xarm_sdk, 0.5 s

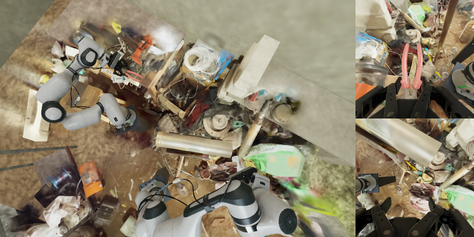R 529 -343 589, -3 10 -99, 100 -3 -3, 89. L 195 617 302, 42 -49 -76, -77 -64 -3, 53. Camera 346 -29 1394, 6 13 -99, 91 -41 0
right.set_servo_cartesian([529.2, -343.0, 588.7, -178.0, -5.5, 88.3])
right.set_gripper_position(850)
left.set_servo_cartesian([195.1, 617.2, 302.2, -178.1, -40.2, -51.8])
left.set_gripper_position(508)

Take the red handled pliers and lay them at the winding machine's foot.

right.set_servo_cartesian([563.7, -372.7, 551.1, -178.3, -4.1, 85.3])
right.set_gripper_position(844)
left.set_servo_cartesian([197.0, 631.4, 224.2, -176.9, -40.8, -48.1])
left.set_gripper_position(128)
